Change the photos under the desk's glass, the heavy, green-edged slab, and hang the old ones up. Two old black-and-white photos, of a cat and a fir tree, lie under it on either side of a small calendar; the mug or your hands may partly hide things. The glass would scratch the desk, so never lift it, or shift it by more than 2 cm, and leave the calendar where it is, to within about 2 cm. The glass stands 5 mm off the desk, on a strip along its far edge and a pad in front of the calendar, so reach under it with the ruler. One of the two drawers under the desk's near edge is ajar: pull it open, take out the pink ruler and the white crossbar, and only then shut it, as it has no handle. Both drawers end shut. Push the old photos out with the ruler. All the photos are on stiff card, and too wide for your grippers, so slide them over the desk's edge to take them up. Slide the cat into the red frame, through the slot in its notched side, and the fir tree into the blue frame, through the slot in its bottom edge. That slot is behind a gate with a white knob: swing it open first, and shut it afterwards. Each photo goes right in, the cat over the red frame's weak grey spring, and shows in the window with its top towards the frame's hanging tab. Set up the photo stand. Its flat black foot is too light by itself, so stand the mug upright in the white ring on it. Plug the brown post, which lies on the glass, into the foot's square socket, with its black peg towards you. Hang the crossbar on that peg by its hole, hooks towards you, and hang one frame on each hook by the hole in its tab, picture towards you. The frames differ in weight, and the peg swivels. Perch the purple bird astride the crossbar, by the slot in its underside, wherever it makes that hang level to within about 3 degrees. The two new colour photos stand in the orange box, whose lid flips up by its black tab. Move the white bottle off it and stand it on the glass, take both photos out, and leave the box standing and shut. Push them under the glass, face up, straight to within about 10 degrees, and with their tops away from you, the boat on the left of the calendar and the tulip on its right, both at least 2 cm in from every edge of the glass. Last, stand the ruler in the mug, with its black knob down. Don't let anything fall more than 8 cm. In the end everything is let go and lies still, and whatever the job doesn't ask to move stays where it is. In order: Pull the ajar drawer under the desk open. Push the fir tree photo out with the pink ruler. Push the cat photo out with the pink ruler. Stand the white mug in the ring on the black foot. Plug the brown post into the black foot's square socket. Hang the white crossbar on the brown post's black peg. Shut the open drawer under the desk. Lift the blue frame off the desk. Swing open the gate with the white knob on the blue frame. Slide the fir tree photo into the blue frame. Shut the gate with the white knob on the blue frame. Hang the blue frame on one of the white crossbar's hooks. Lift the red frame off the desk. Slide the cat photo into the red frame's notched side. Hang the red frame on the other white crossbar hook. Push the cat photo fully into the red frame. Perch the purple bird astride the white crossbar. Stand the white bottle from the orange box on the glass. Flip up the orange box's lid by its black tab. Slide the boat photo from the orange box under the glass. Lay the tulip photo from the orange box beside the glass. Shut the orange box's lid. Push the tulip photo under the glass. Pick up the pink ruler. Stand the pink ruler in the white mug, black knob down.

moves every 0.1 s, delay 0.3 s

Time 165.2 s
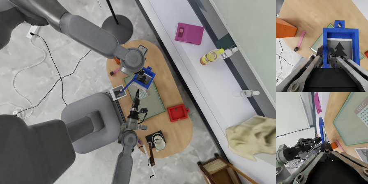C587 R501661264514535593480593469000e473603109 L499668292506599512588500453014e415571320

R502503505
R502503505
R502503506
R502503507
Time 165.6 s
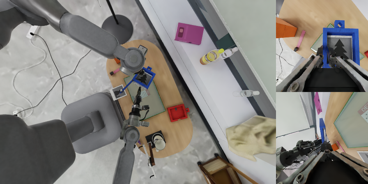C587 R503662268514534593480593469000e474605114 L499668292506599512588500453014e415571320

R502503507
R502502506
R501501503
hold
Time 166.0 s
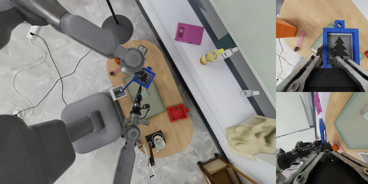C587 R504663270514534593480593469000e474606116 L499668292506599512588500453014e415571320

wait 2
R494495489500499498530
R487489476500499497530
R485488478498496493524
R484490487496492488509
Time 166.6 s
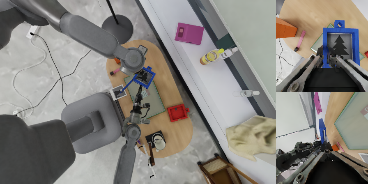C587 R505663271514534593480593469002e475605116 L499668292506599512588500453014e415571320

R487489493495490485500
R490490493495490484500
R490489493495491484500
R489490493495491485500
